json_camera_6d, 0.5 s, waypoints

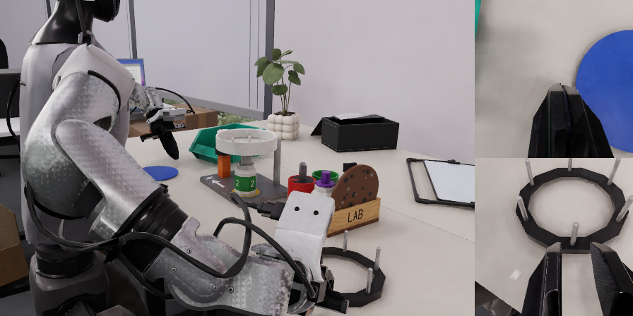R 94 146 487, 41 25 88, 89 12 -45, 21. L -162 -6 1048, 41 90 -10, -64 21 -74, 0. Camera 327, 0 -96 -29
{"right": {"position": [0.094, 0.146, 0.487], "rotation": [0.220, -0.961, 0.170, 0.885, 0.123, -0.448], "gripper": 0.021}, "left": {"position": [-0.162, -0.006, 1.048], "rotation": [0.646, -0.372, -0.666, -0.642, 0.207, -0.738], "gripper": 0.000}}

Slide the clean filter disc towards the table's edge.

{"right": {"position": [0.094, 0.145, 0.487], "rotation": [0.225, -0.959, 0.173, 0.884, 0.126, -0.450], "gripper": 0.021}, "left": {"position": [-0.165, 0.000, 1.051], "rotation": [0.650, -0.370, -0.664, -0.641, 0.204, -0.740], "gripper": 0.000}}
